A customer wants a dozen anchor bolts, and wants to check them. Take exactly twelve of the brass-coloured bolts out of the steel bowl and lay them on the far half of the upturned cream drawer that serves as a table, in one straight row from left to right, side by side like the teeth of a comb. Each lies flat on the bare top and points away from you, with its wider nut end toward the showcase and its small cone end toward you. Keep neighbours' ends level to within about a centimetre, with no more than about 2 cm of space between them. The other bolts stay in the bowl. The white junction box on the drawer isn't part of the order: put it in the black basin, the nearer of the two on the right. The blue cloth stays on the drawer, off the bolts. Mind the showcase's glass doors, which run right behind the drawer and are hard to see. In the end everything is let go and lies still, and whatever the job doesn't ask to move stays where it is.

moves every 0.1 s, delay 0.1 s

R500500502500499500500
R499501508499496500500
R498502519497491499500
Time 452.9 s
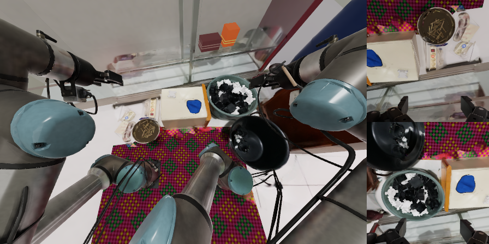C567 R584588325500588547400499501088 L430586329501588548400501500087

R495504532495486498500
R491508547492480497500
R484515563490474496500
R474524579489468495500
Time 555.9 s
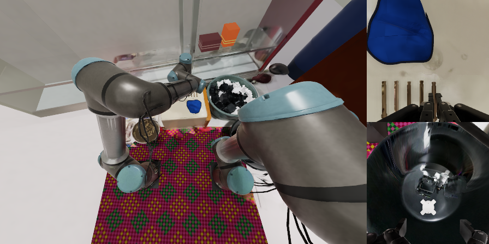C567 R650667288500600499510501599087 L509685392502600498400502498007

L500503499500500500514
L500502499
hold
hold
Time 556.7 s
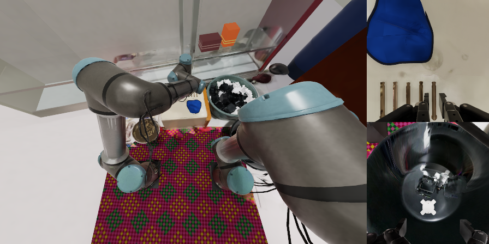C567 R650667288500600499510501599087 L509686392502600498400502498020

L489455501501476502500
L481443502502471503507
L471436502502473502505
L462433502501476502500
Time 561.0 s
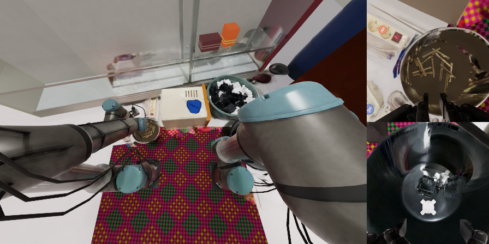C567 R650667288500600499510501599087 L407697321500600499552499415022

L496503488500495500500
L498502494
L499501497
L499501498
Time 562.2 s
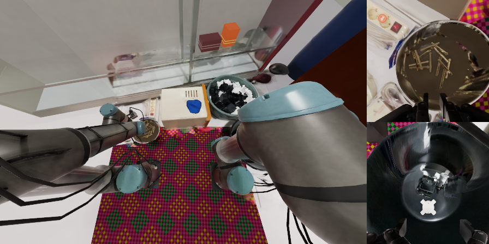C567 R650667288500600499510501599087 L405699317500600500558499418022

L512527503502486500500
L516537502503481500500
L520544500504476499500
L523548497504472499500
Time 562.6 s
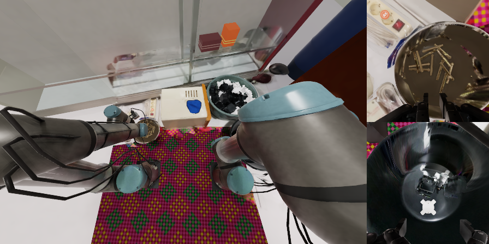C567 R650667288500600499510501599087 L408704318500600501566501425022

L525549493504469498500
L525548489504468498500
L525544486504467497500
L524539483504468497500
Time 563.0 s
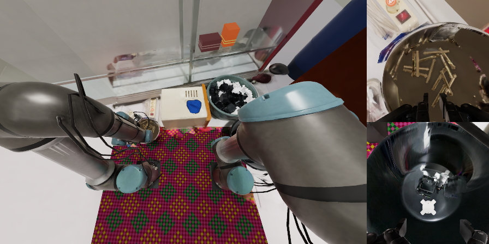C567 R650667288500600499510501599087 L413716316501600505582502443022

L521533482504470496500
L519526482504474496500
L515520484503478497500
L511513488502484497500
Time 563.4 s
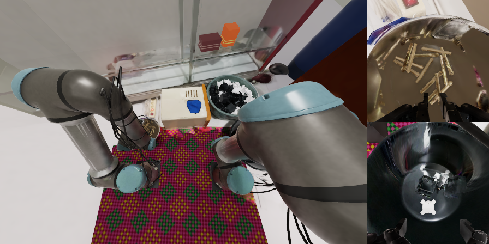C567 R650667288500600499510501599087 L418725312502600508594501466022

L507508492501490498500
L504504495501494499500
L502502498
L502501499
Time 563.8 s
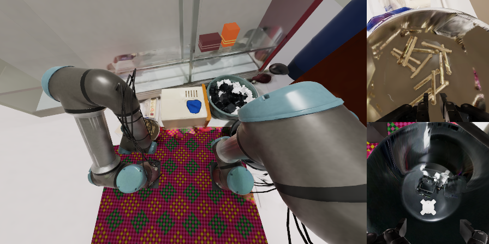C567 R650667288500600499510501599087 L420727310503599510597500476022

hold
hold
hold
hold
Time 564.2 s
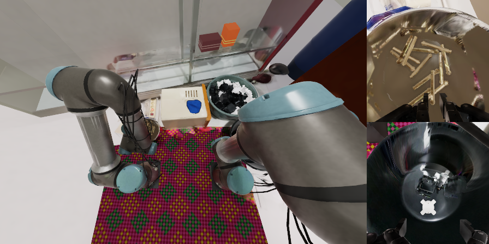C567 R650667288500600499510501599087 L421727310503599511597500477022

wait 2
L499504500499500500495
L500507500499500500495
L500509501500500500495
L500510501
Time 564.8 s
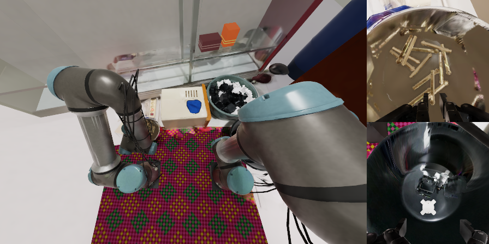C567 R650667288500600499510501599087 L421728310503599510597500477020

L500509502
L500508502
L500507501
L500507501
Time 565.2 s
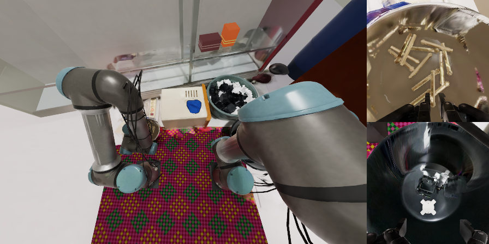C567 R650667288500600499510501599087 L421730310503599510597500477017

L500506501
L500506501
L500505501
L500505501
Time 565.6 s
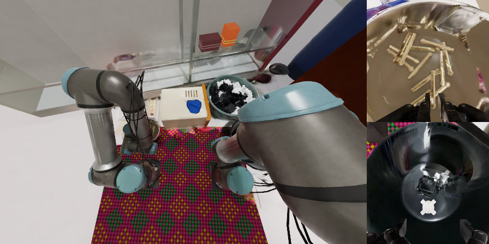C567 R650667288500600499510501599087 L421732310503599510597500477017

L500505501
L500505501
L500504501500500500483
L500503501500500500483
